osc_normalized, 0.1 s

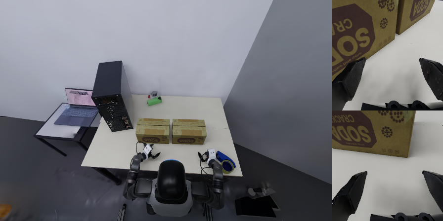R 304 -247 48, 84 32 -44, 30 -95 -12, 84. L 303 124 55, 64 -67 -37, -72 -69 1, 84. Camera -127 14 1055, 64 4 -77, 5 -100 -1

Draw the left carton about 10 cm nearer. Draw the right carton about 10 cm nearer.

[-0.002, -0.027, 0.059, -0.034, -0.078, 0.038, -0.04, 0.002, 0.109, 0.050, -0.006, -0.038, 0.085, -0.05]
